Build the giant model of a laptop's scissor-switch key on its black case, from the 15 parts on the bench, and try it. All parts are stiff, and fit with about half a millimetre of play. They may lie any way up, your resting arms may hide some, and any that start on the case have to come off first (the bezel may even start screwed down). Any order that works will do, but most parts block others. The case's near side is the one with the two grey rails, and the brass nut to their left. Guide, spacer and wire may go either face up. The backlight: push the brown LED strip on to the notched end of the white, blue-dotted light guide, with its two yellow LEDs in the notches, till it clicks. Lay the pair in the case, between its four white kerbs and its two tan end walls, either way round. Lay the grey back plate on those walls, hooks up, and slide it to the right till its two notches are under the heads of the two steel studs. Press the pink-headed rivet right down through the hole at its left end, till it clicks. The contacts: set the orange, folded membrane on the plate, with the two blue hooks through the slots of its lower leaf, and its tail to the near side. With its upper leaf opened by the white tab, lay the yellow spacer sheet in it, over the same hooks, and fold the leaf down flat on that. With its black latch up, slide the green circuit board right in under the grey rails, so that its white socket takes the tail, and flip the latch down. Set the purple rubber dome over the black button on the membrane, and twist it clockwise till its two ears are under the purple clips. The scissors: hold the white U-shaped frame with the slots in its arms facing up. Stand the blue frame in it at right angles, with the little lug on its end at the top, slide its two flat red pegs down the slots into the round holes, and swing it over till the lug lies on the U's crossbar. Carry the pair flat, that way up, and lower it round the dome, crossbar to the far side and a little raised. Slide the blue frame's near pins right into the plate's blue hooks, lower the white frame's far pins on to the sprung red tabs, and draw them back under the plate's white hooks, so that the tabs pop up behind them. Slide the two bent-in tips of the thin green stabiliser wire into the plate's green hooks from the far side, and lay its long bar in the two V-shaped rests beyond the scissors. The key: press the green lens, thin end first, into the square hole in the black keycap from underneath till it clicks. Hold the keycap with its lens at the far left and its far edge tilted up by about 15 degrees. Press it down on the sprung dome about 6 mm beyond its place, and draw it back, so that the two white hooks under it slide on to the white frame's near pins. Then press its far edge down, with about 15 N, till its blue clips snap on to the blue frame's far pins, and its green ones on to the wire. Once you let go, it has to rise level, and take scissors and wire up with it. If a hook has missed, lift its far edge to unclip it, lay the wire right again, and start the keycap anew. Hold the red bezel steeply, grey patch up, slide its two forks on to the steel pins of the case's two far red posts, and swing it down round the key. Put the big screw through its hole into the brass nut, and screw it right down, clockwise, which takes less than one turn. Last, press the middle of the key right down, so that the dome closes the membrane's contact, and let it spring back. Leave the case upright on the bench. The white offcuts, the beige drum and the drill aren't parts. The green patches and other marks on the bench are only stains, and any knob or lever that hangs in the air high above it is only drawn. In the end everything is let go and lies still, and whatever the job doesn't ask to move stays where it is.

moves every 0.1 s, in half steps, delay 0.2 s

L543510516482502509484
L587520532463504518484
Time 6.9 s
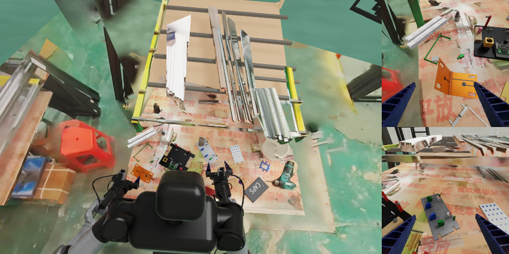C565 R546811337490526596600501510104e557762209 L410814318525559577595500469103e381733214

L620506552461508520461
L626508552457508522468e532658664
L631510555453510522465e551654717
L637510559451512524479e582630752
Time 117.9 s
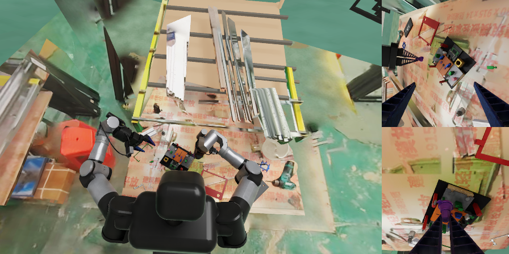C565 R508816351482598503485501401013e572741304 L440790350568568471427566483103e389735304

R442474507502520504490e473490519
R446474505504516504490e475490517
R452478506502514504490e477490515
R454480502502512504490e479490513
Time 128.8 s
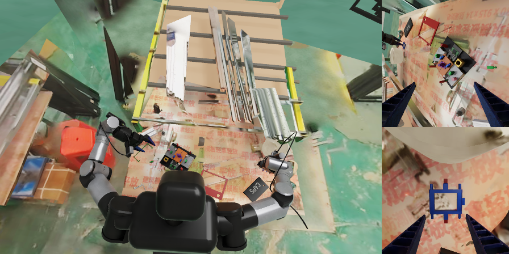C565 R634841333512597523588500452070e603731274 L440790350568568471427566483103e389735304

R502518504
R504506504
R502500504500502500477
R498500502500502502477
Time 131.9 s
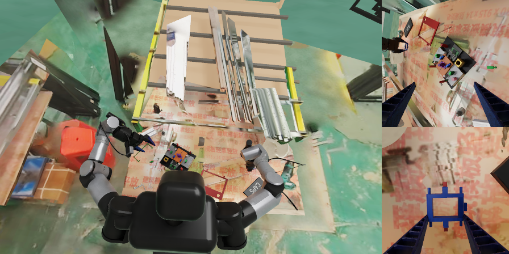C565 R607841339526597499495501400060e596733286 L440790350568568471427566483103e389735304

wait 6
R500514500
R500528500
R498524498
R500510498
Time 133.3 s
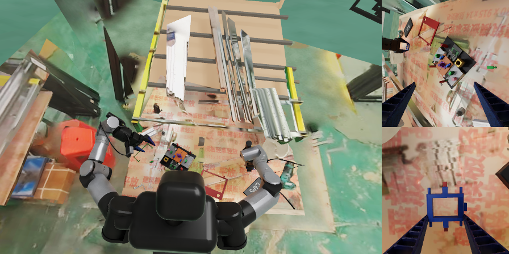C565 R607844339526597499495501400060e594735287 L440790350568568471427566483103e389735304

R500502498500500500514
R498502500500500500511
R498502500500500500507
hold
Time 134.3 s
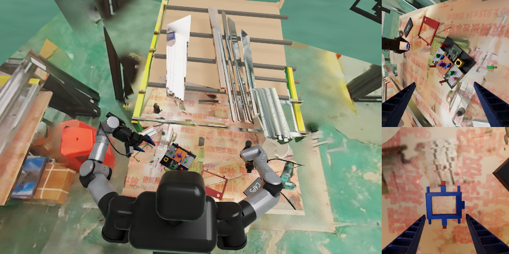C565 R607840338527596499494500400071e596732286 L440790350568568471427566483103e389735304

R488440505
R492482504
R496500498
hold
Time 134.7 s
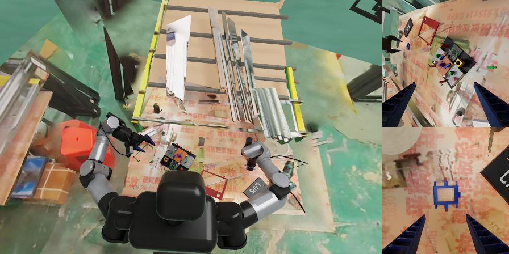C565 R604829339526596500495501400071e600725284 L440790350568568471427566483103e388735303

hold
R504502492506468502500 L482526459526512501500
R509504484514438503500 L464552416550524500500
R511506475518430499500 L453566388556532503500
R503508474518430497500 L459564390554532503500
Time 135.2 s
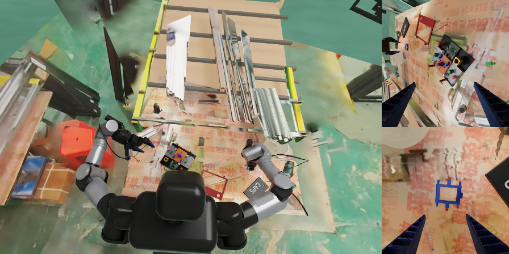C565 R605829339525597508511505401071e602723281 L437794346566572477426567497103e383736296

R505508474518430493494 L457562392552532507500
R507506476519430489494 L457562392552532511500
R507506474521434483495 L457562392551534513500
R505506474523436481500 L457562392549534512500
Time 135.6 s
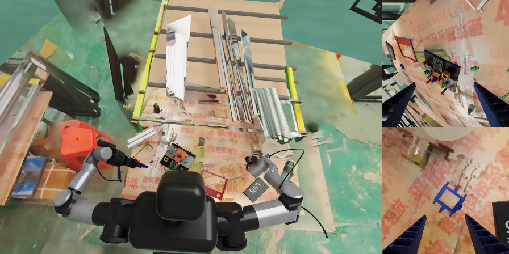C565 R608830335517591537566517427065e608716267 L427809323559581497429553547103e368734262

R503508472521442479500 L457560394545534516500
R505506480513464487500 L475536435524518509500
R503506482513466487500 L477534437526518509500
R504502492513472487500 L482524463524514509500
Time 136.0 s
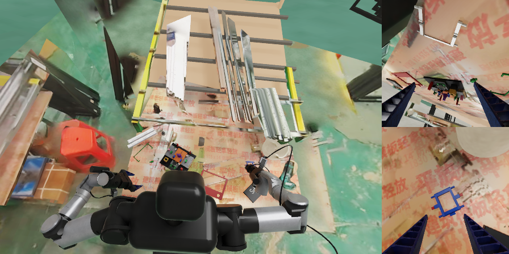C565 R609830332511583555590515458064e610715258 L420820305552585509439529573103e367730240

R507508480513470483500 L475538431521516513500
R504500492513474485500 L482522463521516511500
R509506480515470483500 L473538431521518513500
R506498494515474485500 L480524463521516511500
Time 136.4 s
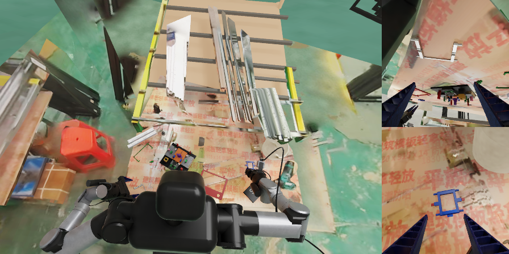C565 R609831330506576565598507482064e610719250 L415826295547586519448510585103e371729227

R515504485504496494500 L489514471
R506496502
hold
hold
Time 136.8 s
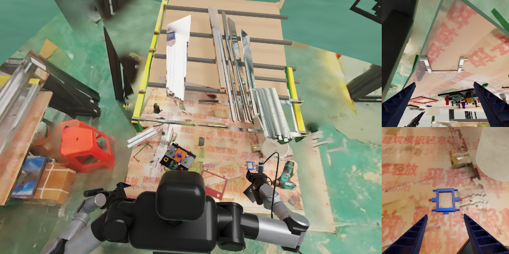C565 R610831328503571571600500495064e609724242 L412830289544587524454499589103e375728220

hold
R502512504 L502508500
R502522510 L504516502
R499526514 L508520502
R499524516 L506520502
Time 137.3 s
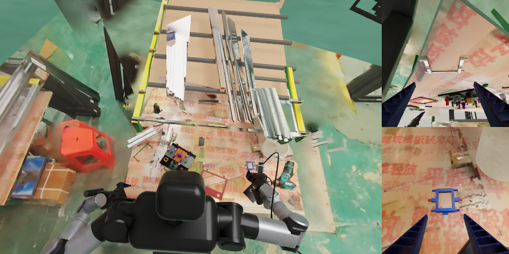C565 R610833329503571571600500495064e608725242 L413831289544587524454499589103e375729220

R499524514 L506520502
R501524514 L506520502
R502520510 L506516502
R502518510 L506520502
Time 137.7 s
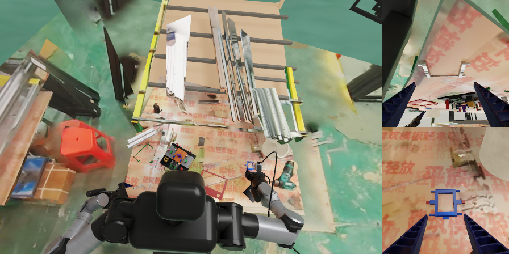C565 R610838332503571571600500495064e607731244 L414835289544587524454499589103e376733221

R501520512 L508524502
R499522514 L510526502
R501520512 L508524502
R500510508 L504516502
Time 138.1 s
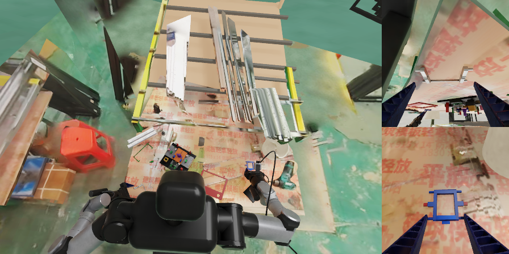C565 R610842334503571571600501495064e605735246 L415839290544587524454499589103e377736222

R502504504 L504514502
L506516502
R500502502 L506518502
L504512502
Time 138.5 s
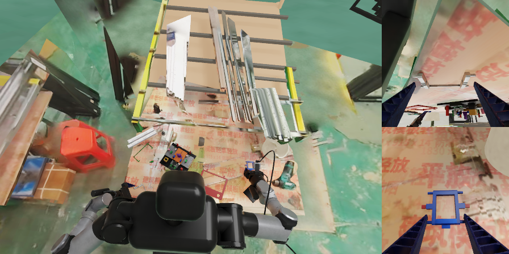C565 R610844335503571571600500495064e604738247 L416842290544587524454499589103e378739223

L502506500
L502504500
R500500502500498500469 L502504500498500500471
R500500502500498500469 L502502500498500500471
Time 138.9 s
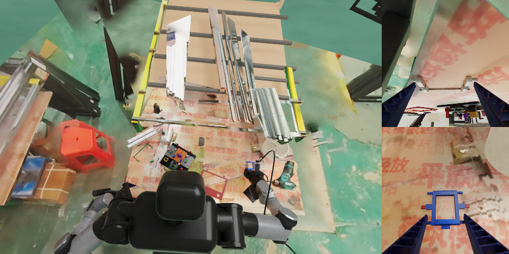C565 R610844335503571571600500495064e604738247 L417844291544587524454499589103e379741224

R498500500500500500482 L500502498500502500483
R498500500500500500488 L500502498500502500488
R500500500500500500488 L500502498500500500488
R500500500500500500488 L500502498500500500488
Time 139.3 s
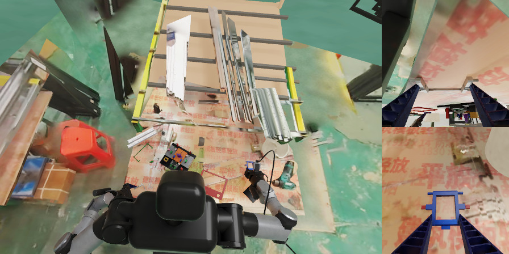C565 R611844335503571571600500496045e604738247 L417844291544587524454499589086e379741224

R500488500 L500490498
R500476500 L500478498
R500478500 L498478500
R498480498 L500478500
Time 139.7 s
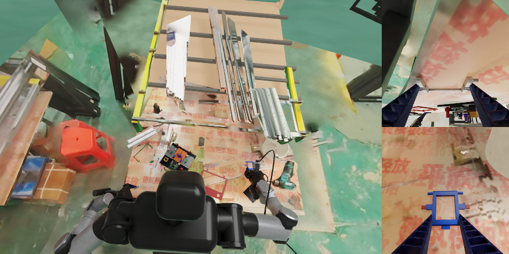C565 R610843336503571571600500496045e605737248 L417843291544587524454499589086e378740223

R500476498 L500474498
R500478500 L500478498
R498490498 L500492498
hold
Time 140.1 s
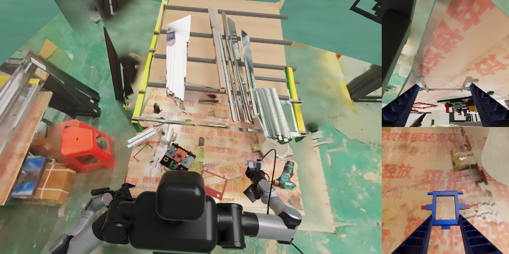C565 R611838336503570571600500496045e607732248 L417838291544587524454499589086e377737223

hold
hold
hold
R450480498495508518490 L543484530506514498490
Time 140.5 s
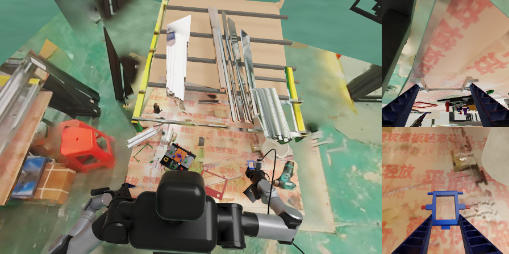C565 R610838335503571571600500496045e607730248 L417838291544587524454499589086e377737223

R398464493488514533490 L585468558516528499490
R368456496486512539490 L608456575522534497490
R368456492486514539490 L607458571520534497490
R370456492484516537490 L607456573522534499490
R370456492482516537490 L607458573524534499490
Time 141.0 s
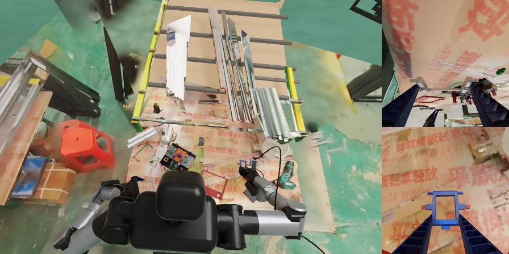C565 R591831334494576565596522484045e610720254 L433832302549584524471490595086e376742231

R370454494482514537490 L607458571524534497490
R372454492482514535490 L605458571522532497490
R374454492480516533490 L605458571524530499490
R374454492478518533490 L603458573526530499490
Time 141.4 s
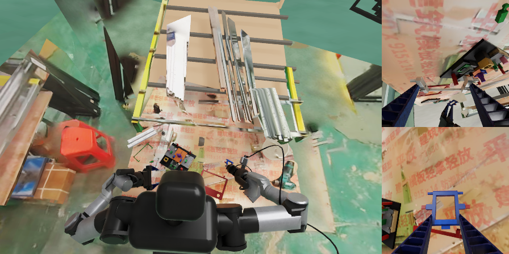C565 R565822332480580556583544467045e610713261 L454824317555580524495474596086e379753246

R372452494478516533490 L603460571524532499490
R372452494478516533490 L603460573524530499490
R372452494476518531490 L560476543514516501490e539522552
R372452494475518529490 L517494513504504500490e518512509
